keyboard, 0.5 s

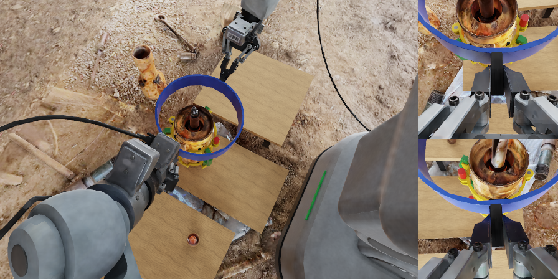R 37 499 370, -37 82 -44, -87 -13 48, 12. L -80 497 157, 18 82 55, 87 13 -48, 12. Camera 917, 0 93 37, 100 0 0

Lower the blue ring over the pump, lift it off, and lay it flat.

R> d99 r41 s56 j1 x12 L> d98 r44 s56 j1 x12
